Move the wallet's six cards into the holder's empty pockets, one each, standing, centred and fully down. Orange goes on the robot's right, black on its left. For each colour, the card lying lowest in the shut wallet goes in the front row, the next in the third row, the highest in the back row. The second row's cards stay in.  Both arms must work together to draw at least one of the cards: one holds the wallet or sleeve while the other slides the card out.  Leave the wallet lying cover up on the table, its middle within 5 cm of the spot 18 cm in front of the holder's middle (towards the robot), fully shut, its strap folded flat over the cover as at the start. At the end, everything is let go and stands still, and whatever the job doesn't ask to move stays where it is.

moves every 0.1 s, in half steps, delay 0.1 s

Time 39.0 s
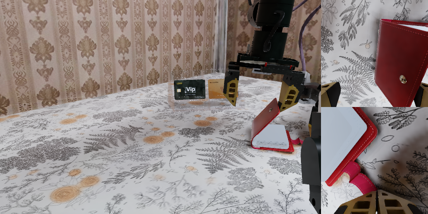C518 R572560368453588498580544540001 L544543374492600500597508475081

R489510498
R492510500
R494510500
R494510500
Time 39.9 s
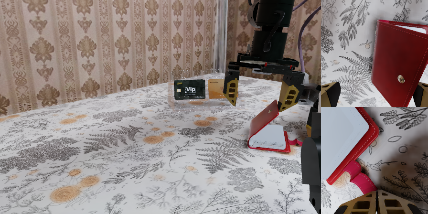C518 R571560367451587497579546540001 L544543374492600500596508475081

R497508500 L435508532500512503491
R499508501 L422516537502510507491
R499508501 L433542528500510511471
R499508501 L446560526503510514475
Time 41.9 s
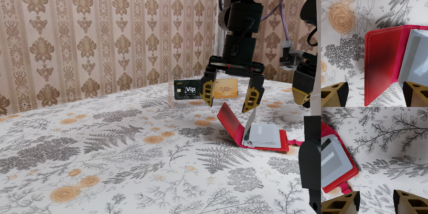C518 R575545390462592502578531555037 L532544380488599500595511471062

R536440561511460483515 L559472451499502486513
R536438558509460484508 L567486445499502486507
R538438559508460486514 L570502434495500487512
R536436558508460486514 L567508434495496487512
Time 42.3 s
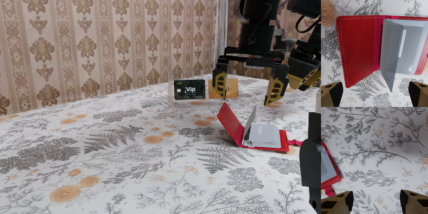C518 R578539403469595504573521566055 L540540374492600501595507468078

R536436558508462486508 L566508438495496487507
R535438557508460486515 L545504460500494489500
R536442555509460484515 L526500481501494490500
R536450550508462483508 L511500494501494493500
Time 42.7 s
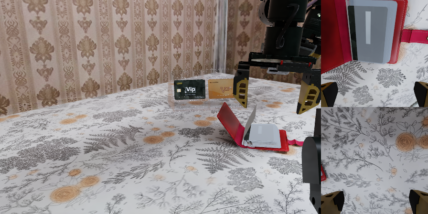C518 R582531415474596507565512575075 L548541365495600498595504468087

R529464530504468484500 L506500497503496494500
R526468524502472486515 L506500497503498494500
R523470522501476487515 L506500497
R522468523501480490508 L504500498
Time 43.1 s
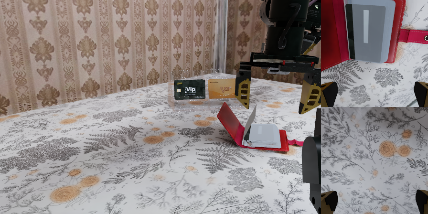C518 R584527423478597509556505583089 L549541365496600497595503470087

R518468519500482492500 L503498503
R517472514498484493500 L502498504
R515474511500486494500 L502500507
R514476508500488494500 L502500504
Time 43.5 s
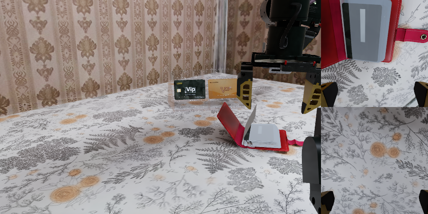C518 R586525427480598509551502586093 L549541364498600498595501470087

R512474508500488494500 L500502503
R512474511500490494500
R512476511500492494500
R512480505498492496500
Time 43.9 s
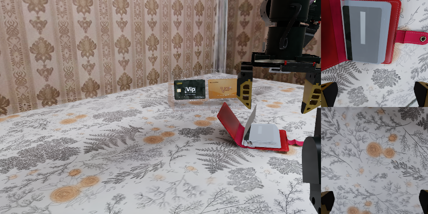C518 R586523430481598510548501588093 L550541365499600499595501470087

R511482500498494496500
R508482497
R507482495
R507482495
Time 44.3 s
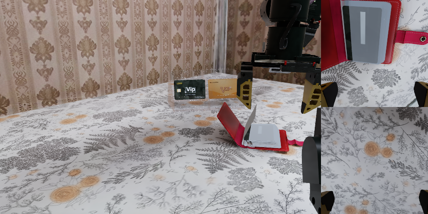C518 R587523430482598510547500588093 L550541365499600499595501470087

R507482495
R506486497
R506492497
R506496497
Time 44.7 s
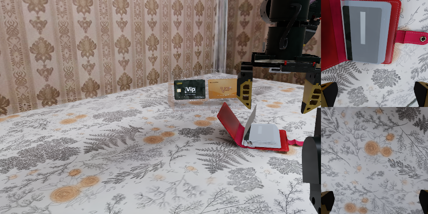C518 R587521430483598509546500589093 L550541365499600499595501470087

hold
hold
hold
hold
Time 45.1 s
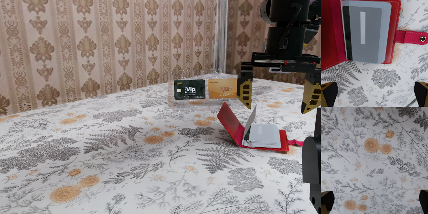C518 R588521430484598509546500589093 L550541365499600499595501470087

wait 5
R479516470488498508485 L504502487509520508468
R462532441475496512485 L508506477516540515468
R450548413464496515476 L510506471525556520460
R444562396457496517484 L511498483535564524468
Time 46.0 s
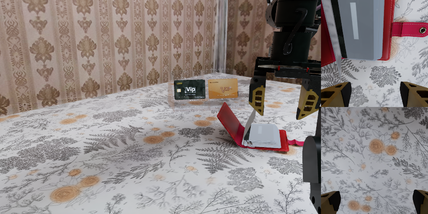C518 R586522427481598504544505590076 L551543360496600500592503461050

R441568390453498519475 L508500500539566528460
R437568392451500517483 L505504510542564531471
R435566393450500519475 L505510524542560534487
R432564394450500519484 L504510531544556535500
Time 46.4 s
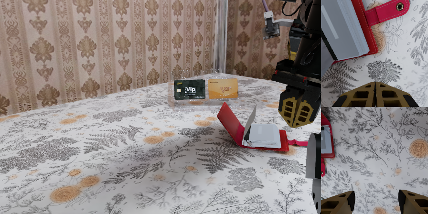C518 R579530412474595484539526588044 L553545354489598516573519435000

R434560392450500522476 L504510542545552537500
R432558391450500522484 L505508548550550538500
R434556389450498522475 L506508552552548538500
R432554391448498520483 L509504555554546536500
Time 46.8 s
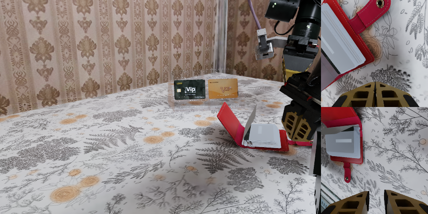C518 R570539397467587464535546581011 L554551354481592534548539421000

R450536421461500516500 L509490555545532525500
R467518450472502512500 L509476552535518516500
R482502475483502509500 L507468548529506507500
R494504480487502505500 L506472535520502505500
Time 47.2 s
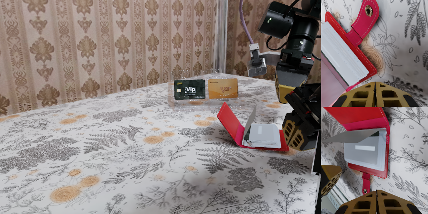C518 R563544388462579452531560574000 L554554357478584550529554421000

R504510481489500500500 L504478525516502504500
R505512483490500499500 L502480521513500504500
R508512486491500497500 L502484518511500502500
R505508488 L502488513508500500500
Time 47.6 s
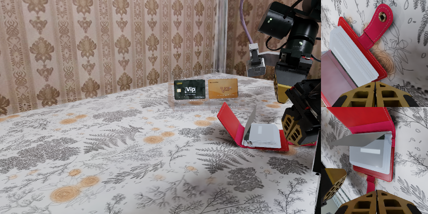C518 R563544387460576449530563571000 L555553359477581554527559424000

R503506494 L502490507
R501506496 L502494504
R501504499
hold
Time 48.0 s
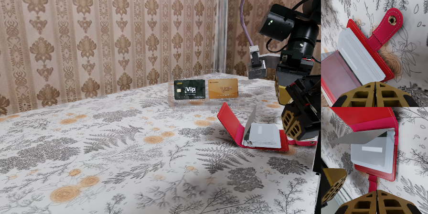C518 R563545385460575448530565570000 L555551361477579557527561426000

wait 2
L499516507
L495532517497498500500
L495542517
L492550512
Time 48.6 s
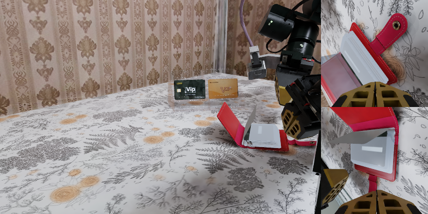C518 R563545385460575448530565570000 L555552362478578558527562426000

R500512492 L496544504
R498524482 L497540500
R495534476 L497540494
R489538476 L495540493
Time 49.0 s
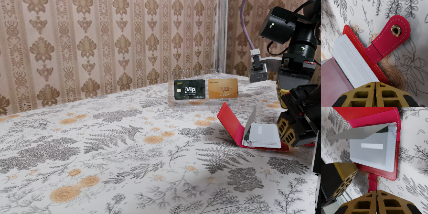C518 R564546384461575447530565570000 L555556364477578558527563427000

R482534481 L495534493
R478532482506504505500 L495528493
R477520492506504505500 L495524493
R479510502506504505500 L495524490494500500500
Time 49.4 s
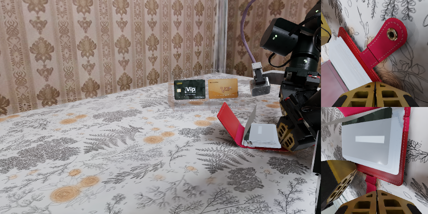C518 R564553378464575445530565570000 L555558365477578559527563427000

R469500515506504505500 L494524489492500500500
R461498521506504505500 L495522487492500500500
R450494524506504505500 L495516490494500500500
R439484528506504508500 L498512490
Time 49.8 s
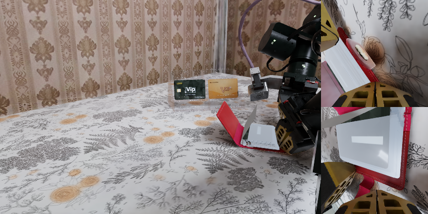C518 R563555377465576445531565570000 L555559365477578558527563427000

R439468528506504508500 L498510490
R449460529506504505500 L498508490
R450458530506502503500 L498508490
R449458532 L497508492
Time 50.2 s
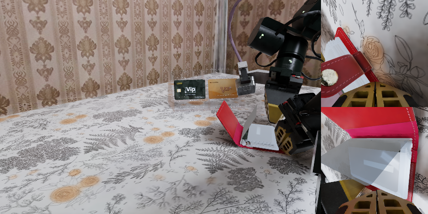C518 R555552379461575446529566569000 L555560365477578558527563427000

R443474535 L497508492
R442486536 L497508492
R443506535 L497508492
R445516536 L497508492
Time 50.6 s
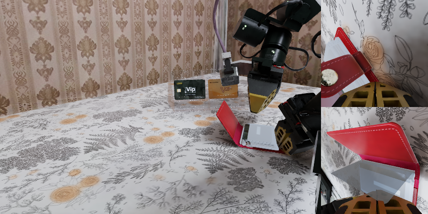C518 R545548383461575447530565570000 L555560365477578559527563427000

R449528532 L497508492
R453534530 L497508492
R464536524 L497506492
R467536521503498506500 L497508492
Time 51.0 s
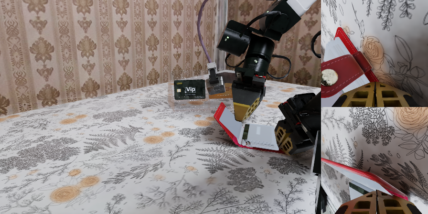C518 R540555386463576447533564570000 L555560365477578559527563427000

R470516518503498508500 L497508492
R471500517503498511500 L497508492
R475458515505498513500 L497506492
R481428515505498513500 L497508492
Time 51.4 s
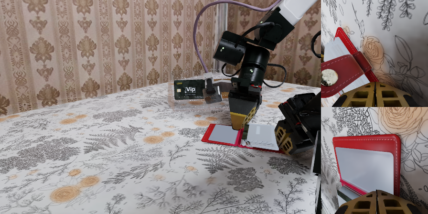C518 R539559386465577446534564569000 L555560365477578559527563427000

R485414508513496504514 L497508492
R489404500524496498510 L497506492
R491414495536494490528 L497508492
R500434489543494483519 L497508492
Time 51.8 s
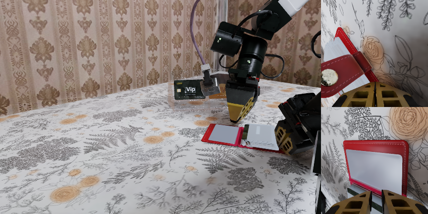C518 R538555387466578448535562570012 L555560365477578559527563427000

R511458485549494474531 L497508492
R520472494553496467521 L497508492
R521486501557498463532 L497508492
R524500503559500457521 L497508492
